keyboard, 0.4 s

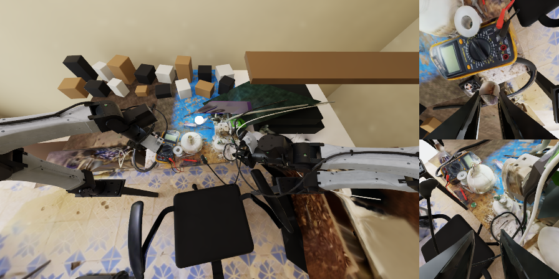R 129 516 200, -66 67 36, 58 14 80, 40. L -277 531 246, 2 99 10, -40 10 -91, 29. Camera 657, 1 89 45, 100 -1 0

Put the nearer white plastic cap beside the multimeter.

R> a48 f26 w1 k1 q7 j1 x9 L> a21 f27 w12 k2 q8 x29
